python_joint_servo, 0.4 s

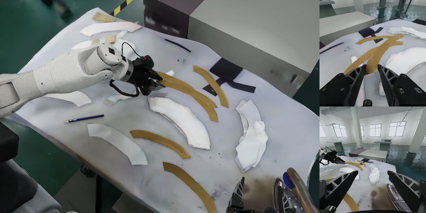R joints -97 -74 150 -117 1 39 81, 359 -409 234, 90 36 -25, 37 -93 -2, 82. L joints 49 -63 -43 -83 -39 49 -8, 575 28 60, 55 -49 -68, -66 -75 -1, 30. Camera 43 -345 945, 43 31 -85, 58 -82 0
right.servo_j([-1.687, -1.294, 2.617, -2.050, 0.015, 0.683, 1.415])
right.gripper.move(0.082)
left.servo_j([0.849, -1.095, -0.755, -1.448, -0.683, 0.848, -0.134])
left.gripper.move(0.030)

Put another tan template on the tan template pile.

left.servo_j([1.160, -0.972, -0.825, -1.939, -0.847, 0.946, 0.214])
left.gripper.move(0.014)
